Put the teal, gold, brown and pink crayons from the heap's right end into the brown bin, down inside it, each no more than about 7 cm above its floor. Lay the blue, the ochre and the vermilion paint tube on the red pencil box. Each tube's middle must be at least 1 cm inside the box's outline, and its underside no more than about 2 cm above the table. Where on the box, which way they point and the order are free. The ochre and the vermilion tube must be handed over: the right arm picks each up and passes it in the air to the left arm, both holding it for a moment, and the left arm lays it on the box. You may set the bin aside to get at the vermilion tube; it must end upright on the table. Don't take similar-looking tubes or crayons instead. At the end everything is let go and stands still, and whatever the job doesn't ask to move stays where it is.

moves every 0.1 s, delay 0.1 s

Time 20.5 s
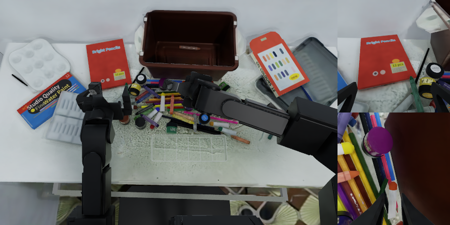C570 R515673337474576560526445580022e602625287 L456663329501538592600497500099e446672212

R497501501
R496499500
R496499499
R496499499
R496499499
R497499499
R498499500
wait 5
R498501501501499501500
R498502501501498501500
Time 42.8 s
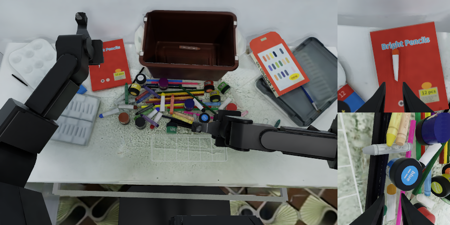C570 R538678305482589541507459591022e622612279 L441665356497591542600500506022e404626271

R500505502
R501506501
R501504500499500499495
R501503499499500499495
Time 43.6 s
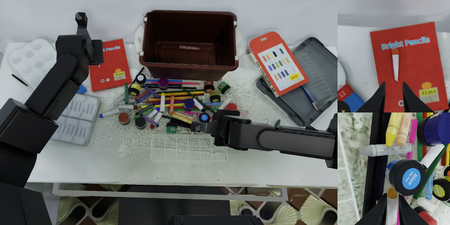C570 R538679306482589542507459591015e621613279 L441665356497591542600500506022e404626271

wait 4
R500500499500500500495
R500500500500500500495
hold
hold
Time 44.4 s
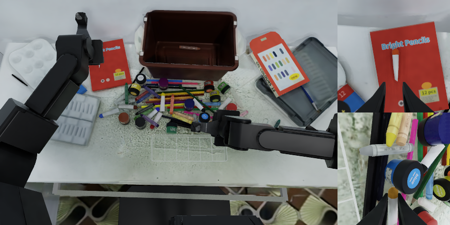C570 R538680306482589542507459591013e621613279 L441665356497591542600500506022e404626271

hold
R500500500500500500495
R500500500500500500505
hold
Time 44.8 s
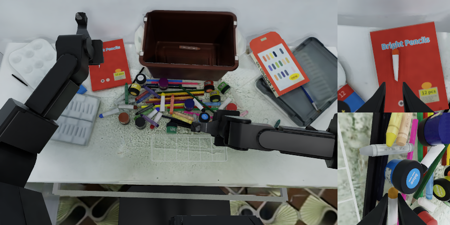C570 R538680306482589542507459591012e621613279 L441665356497591542600500506022e404626271

hold
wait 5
R500496498 L502500498501500499500
R500491496 L503499497
R497483495499501501500 L508498492501500496500
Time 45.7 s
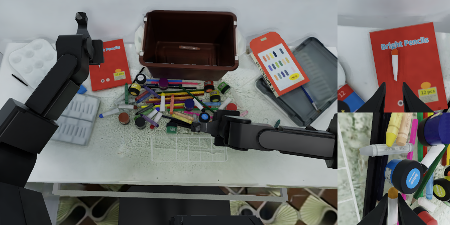C570 R538679306482589542507459591012e621613279 L442664356498591542600500506022e404626271

R495474494499502503500 L511498489501500493500
R491470496498505506500 L516498483502501491500e493504489
R488467502497508508500 L515496482503501491500e491504487
R484472510496510509500 L513493481503501492500
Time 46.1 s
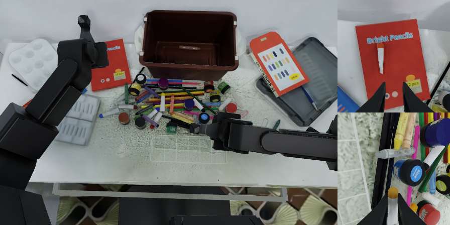C570 R536674301482591537513465593012e621613279 L448663353507589545599489505022e403628268

R480477514496511511500 L517496479502501490500
R476481516495512512500 L518494480503501490500
R476483515494513512500 L517493481503501490500
R478485518494513511500 L517493481503501489500
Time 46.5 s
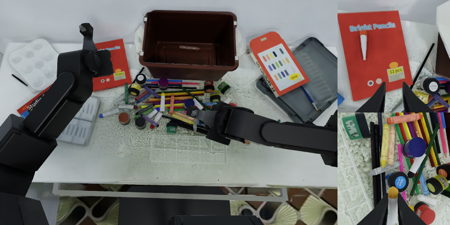C570 R530667305475591532533477591012e619613281 L455660345519585548597476503022e401631263

R479489515493513511500 L518493481503500489500
R479489515493514511500 L519494480503501490500
R478488514492514511500 L521493480503502489500
R478488515492514511500 L522493480503501489500
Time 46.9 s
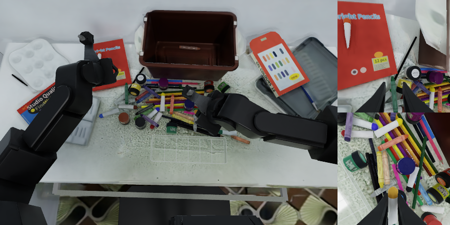C570 R522663309467590528553493585012e615618282 L461657339531580552593464501022e401636257

R478488516493514511500 L523493481503501489500
R479489515492514512500 L524493481503502488500
R479488514492513512500e484509506 L522493481503501488500
R480488515492514511500e484508506 L521494480503501489500
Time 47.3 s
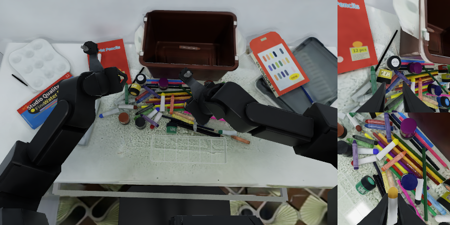C570 R515660313459588524568512573012e609623284 L469655332542572555587451498022e403643251

R479486516493513511500 L522493480503501489500
R477485516493513512500 L522493480502501489500
R479489513492514512500 L522492481502501488500
R479489513492514512500 L521493481503501488500
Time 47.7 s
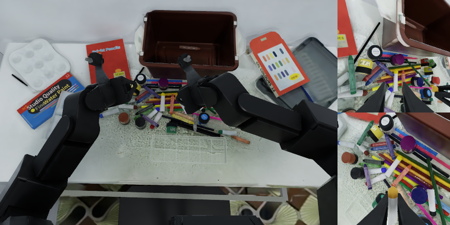C570 R508656318451584523577529556012e602627285 L477652325552563557579439495022e407649244

R479488513491513512500 L519493481503501489500
R485490510495508508500 L512497487501500493500
R488491509496507506500 L510496490501500494500
R490493510495509506500 L511495490502500493500
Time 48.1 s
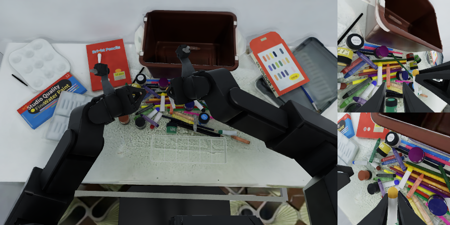C570 R502653321445580523580543541012e595633285 L483650319560554559572431491022e411655238

R486492509495508508500 L513497487501500493500
R489493505496505506500 L509499491500500495500
R493495505497504504500 L506497494500500496500
R494494507497504504500 L505498495500500496500
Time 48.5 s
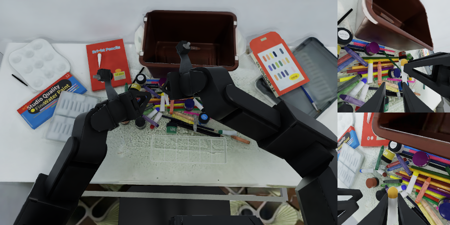C570 R498651323442578524581550531012e591635285 L487648316563549560567427489022e414657235

R492494506497504505500 L507499493500500496500
R491494505497505505500 L506500493500500496500
R493496504497504504500 L505499495500500496500
R493495504498503504500 L504499495500500496500
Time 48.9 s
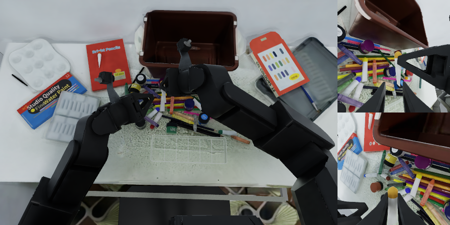C570 R496650324440576525580555525012e588637285 L489647314566546560564424488022e416659233

R495495505498503503500 L504499495500500497500
R496496503498502503500 L503500496
R496496503 L502500498e507505495
R498497502 Le506505495
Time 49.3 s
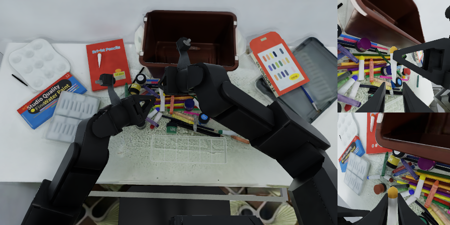C570 R495650325439575526579556523012e587638285 L490647313567544560562423487022e417660232

R497497502
R497497502 L498502500
R497497502 L498502500
R498498502
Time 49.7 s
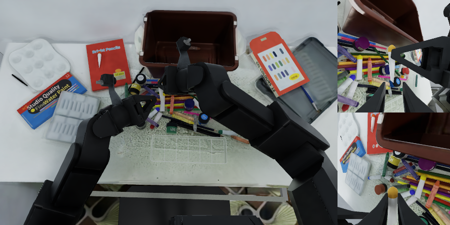C570 R495649325439575525579557522012e587638285 L491647313567544560561422488022e418660231

hold
hold
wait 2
L502502502
L505504504500499499500
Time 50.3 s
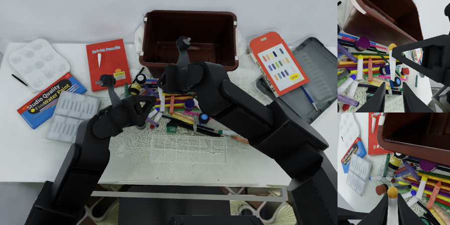C570 R495649326438574525579558522012e586638285 L491647313567543560561422488022e418661231

L509507507
L510511508
L508511507
L507508506
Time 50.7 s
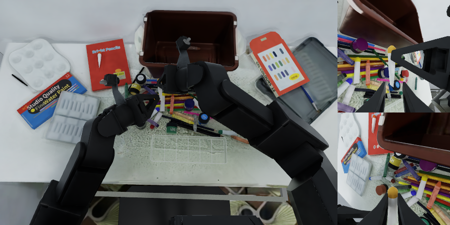C570 R495649326438574525579558522012e586638285 L493648314567542561560421488022e421662231

L506506507
L505504506
L505505506
L506505506
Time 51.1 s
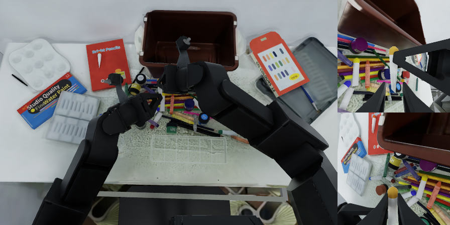C570 R495649326438574525579558522012e586638285 L495650316567542561560421489022e422663232

L506504506
L505503505
L504503505
L504502504500500500495
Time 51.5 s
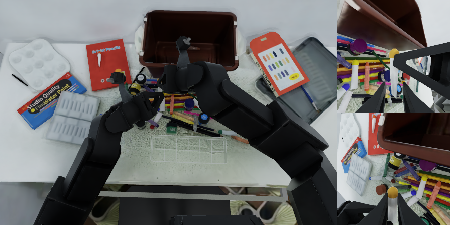C570 R495649326438574525579558522012e586638285 L496651317567543561560421489022e423663233

L503502503500500500495
L502502502500501501490
L501502502499501501491
L501502502499500501493
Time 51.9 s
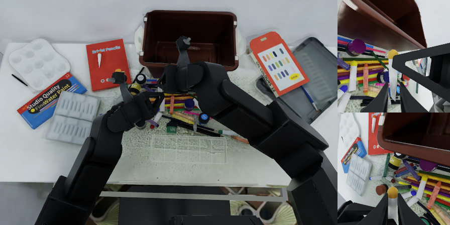C570 R495649326438574525579558522012e586638285 L497651318567542561560421489012e424663233

L501501503500500501495
L501500502500501500495
L500501501500501500495
R499499498 L499500501500500500495
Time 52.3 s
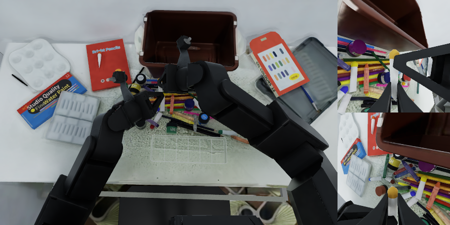C570 R495649326439574526579558521012e586638285 L497652318567543561560421489007e424663234

R499499498 L499500500500500500495
L499500500500500500505
hold
hold
hold
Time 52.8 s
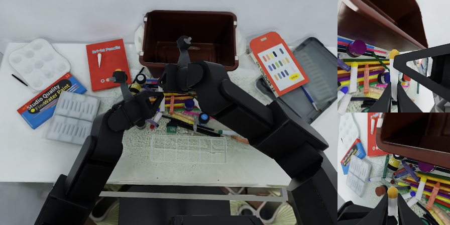C570 R495649326439574526579558521012e586638285 L497652318567543561560421489007e424663234

R500500500500500500517
R500500500500500500517
R500500500500500500511
hold
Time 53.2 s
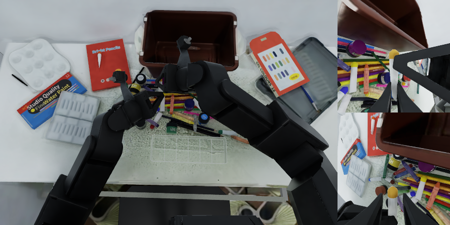C570 R495649326439574526579558521027e586638285 L497652318567543561560421488007e424663234

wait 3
R504497499
R507493497
R513489495501497499495 L498501502499500502500
R519487494502495499495 L495502504499500504500
R530489499505493497500 L486503510499499509500
